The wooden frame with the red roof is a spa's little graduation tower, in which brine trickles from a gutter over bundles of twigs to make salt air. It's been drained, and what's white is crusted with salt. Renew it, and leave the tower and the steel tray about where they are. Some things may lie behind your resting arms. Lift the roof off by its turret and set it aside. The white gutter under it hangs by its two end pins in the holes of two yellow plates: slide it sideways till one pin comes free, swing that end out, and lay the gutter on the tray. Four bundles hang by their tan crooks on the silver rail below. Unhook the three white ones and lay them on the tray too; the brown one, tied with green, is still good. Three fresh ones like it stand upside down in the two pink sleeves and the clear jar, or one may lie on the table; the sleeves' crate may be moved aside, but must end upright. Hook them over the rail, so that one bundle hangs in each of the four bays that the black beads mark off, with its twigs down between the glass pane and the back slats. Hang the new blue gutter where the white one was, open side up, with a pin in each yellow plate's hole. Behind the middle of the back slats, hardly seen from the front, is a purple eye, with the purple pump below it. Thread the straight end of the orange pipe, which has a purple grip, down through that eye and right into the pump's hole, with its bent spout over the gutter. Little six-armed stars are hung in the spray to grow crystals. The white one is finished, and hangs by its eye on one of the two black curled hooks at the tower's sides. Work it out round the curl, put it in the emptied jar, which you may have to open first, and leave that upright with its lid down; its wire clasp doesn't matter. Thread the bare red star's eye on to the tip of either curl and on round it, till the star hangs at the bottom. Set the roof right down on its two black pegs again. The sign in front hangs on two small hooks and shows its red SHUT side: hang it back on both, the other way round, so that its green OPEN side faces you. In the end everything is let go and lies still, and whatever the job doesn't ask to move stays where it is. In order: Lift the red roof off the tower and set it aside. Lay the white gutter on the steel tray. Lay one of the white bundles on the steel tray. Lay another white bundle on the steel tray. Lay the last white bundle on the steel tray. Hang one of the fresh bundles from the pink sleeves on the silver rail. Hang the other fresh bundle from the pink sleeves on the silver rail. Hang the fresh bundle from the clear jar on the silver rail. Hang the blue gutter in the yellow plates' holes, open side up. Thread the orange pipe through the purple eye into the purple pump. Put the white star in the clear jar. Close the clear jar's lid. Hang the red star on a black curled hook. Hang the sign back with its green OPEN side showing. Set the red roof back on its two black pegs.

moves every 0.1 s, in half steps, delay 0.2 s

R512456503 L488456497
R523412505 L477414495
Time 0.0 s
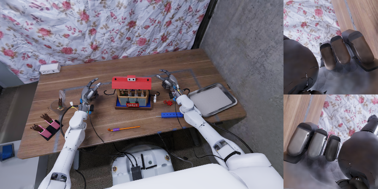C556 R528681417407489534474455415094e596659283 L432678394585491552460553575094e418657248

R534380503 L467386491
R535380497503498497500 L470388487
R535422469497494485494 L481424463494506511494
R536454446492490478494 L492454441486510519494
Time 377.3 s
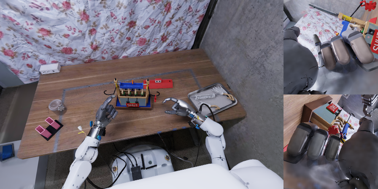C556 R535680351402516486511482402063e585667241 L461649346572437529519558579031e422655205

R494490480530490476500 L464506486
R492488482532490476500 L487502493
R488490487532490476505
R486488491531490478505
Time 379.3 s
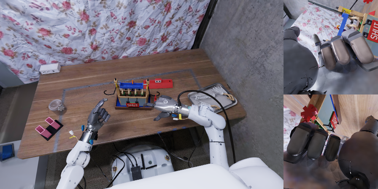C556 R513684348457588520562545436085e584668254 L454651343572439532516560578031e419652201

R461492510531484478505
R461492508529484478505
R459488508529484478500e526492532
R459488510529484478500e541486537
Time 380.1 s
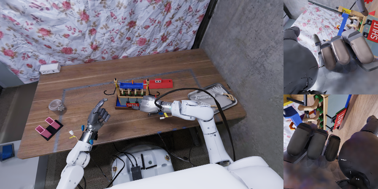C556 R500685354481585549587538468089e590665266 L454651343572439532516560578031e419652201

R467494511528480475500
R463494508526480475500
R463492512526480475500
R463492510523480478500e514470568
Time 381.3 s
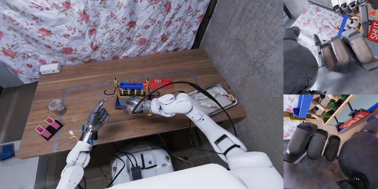C556 R487685360492567574599510502089e595655291 L454651343572439532516560578031e419652201

R493498505
R496498499
R498496500
hold
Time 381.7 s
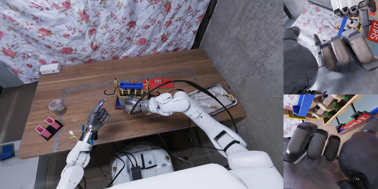C556 R486685362492566575600508504089e595654295 L454651343572439532516560578031e419652201

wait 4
R497514514498502500500
R497526524497504497500
R496530526495504497500
R494520517
R496516518e502488517
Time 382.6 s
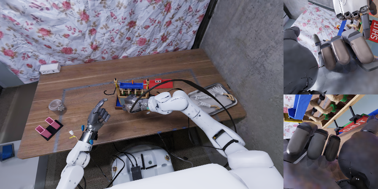C556 R486689365494568573600506502089e594653296 L454651343572439532516560578031e419652201

R497516516e505488515
R501516515
R500510508
R501508506
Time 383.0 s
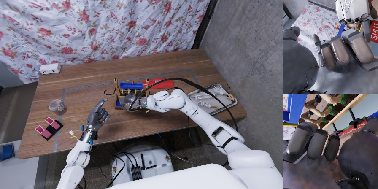C556 R485692368494568573600507502089e593652298 L454651343572439532516560578031e419652201

R500510510
R501512513
R499512512
R501506506
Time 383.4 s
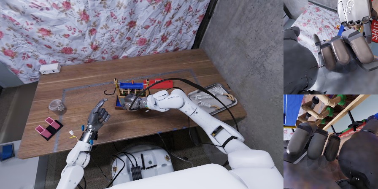C556 R485694370494568573600507502089e593652299 L454651343572439532516560578031e419652201

hold
hold
hold
hold
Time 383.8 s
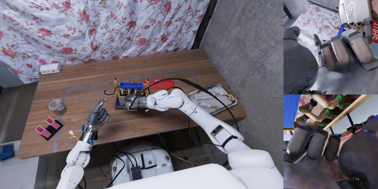C556 R485694371494568573600506502089e593651299 L454651343572439532516560578031e419652201

R500500500498500500469
R500500500498500500469
R500500502500500500482
R500500502500500500482
R500500502500500500482
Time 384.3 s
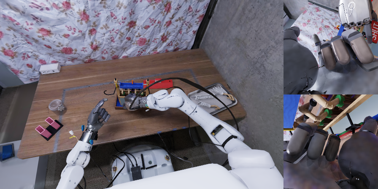C556 R485694370494568573600506502080e592651300 L454651343572439532516560578031e419652201

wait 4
R500500498499502496490
R503500495496502491490
R502498492493502492490
R499496494491500496490
R499494494488500497490
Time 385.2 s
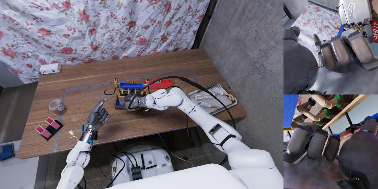C556 R486695369498571571600502501080e590651301 L454651343572439532516560578031e419652201

R500494492488500499490e499482522
R500492492492500500490e508480520
R502494490494500499490
R503496495
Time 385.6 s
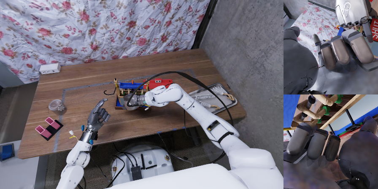C556 R485693367498576565600502501080e589649304 L454651343572439532516560578031e419652201

R503496495
R502494492e513488507
R500494492e514486509
R504496493
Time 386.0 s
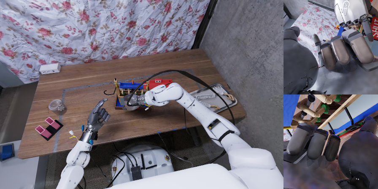C556 R485692365498578563600502500080e590648305 L454651343572439532516560578031e419652201

R503494488
R499494487
R501498494
hold
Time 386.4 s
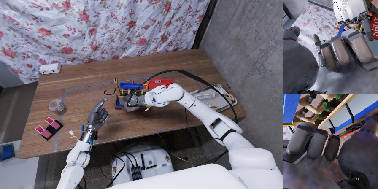C556 R485691364499577564600501501080e591647305 L454651343572439532516560578031e419652201

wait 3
R501482476494502501490
R502462453487504501490
R498468471493502503490
R501458496491504504490e506480520
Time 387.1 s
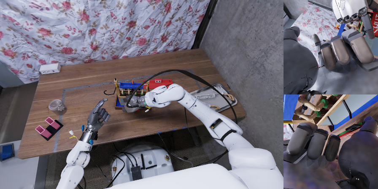C556 R486688358499581559600501499080e591647306 L454651343572439532516560578031e419652201

R504440501483506504490e505466534
R507434516487508503490
R508434520487510505490
R506428511482510506490
